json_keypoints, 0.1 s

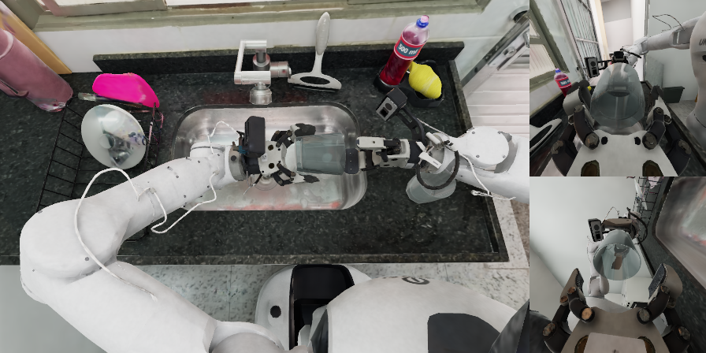R 370 60 404, 3 100 1, 10 1 -99, 119. L 365 123 412, 0 -96 27, -99 -3 -10, 92. Camera 144 200 924, 32 4 -95, 1 -100 -4
{"right": {"points": [366.9, -60.0, 402.1, 363.3, 59.2, 472.6, 377.4, 60.5, 334.6]}, "left": {"points": [365.0, 238.3, 378.9, 309.3, 121.4, 406.3, 420.3, 124.4, 417.4]}}

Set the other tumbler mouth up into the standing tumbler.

{"right": {"points": [364.3, -31.7, 401.7, 360.3, 87.4, 472.9, 374.2, 89.0, 333.9]}, "left": {"points": [365.1, 238.2, 378.8, 329.7, 122.0, 408.3, 399.9, 123.8, 415.4]}}
